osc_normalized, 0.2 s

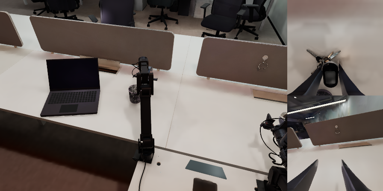R 276 -283 193, 100 8 -2, 8 -98 -18, 55. L 532 455 40, 34 -1 -94, 0 -100 1, 35. Camera -523 171 939, 71 20 -68, 27 -96 0

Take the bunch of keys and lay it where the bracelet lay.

[0.000, 0.000, 0.000, 0.000, 0.000, 0.000, -0.29, -0.006, 0.081, 0.029, 0.006, -0.037, 0.004, 1.00]
